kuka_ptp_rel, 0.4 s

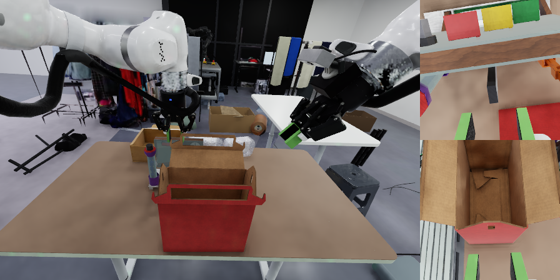R joints 23 -40 -7 -136 33 107 -79, 338 -175 347, -1 62 -79, 100 2 0, 30. L joints -9 6 -21 -99 2 106 -28, 520 114 231, 1 -2 -100, -2 -100 2, 41. Camera -19 17 532, 87 -3 -49, -1 -100 6

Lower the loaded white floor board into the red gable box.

R: GRIP(30.3)
L: PTP_REL {A1 -0.55, A2 1.49, A3 0.39, A4 0.45, A5 0.65, A6 -0.17, A7 -1.93}
L: GRIP(39.9)
